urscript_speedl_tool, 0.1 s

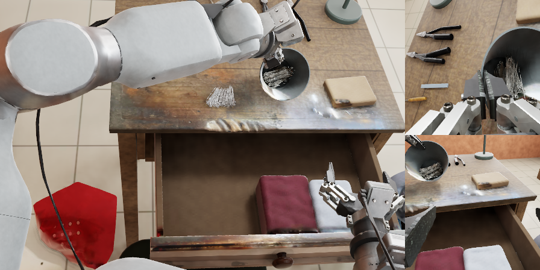R 361 733 466, 13 24 96, 99 -2 -13, 100. L 238 730 753, 44 70 57, 40 41 -82, 3. Camera 1005, 8 81 58, 100 -10 0

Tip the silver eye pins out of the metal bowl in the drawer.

speedl(in_tool([0.000, 0.000, 0.000, 0.00, 0.00, 0.00]), a=5) # right
rq_move(0) # right
speedl(in_tool([0.071, -0.057, 0.117, 0.17, 0.13, 0.46]), a=5) # left
rq_move(255) # left
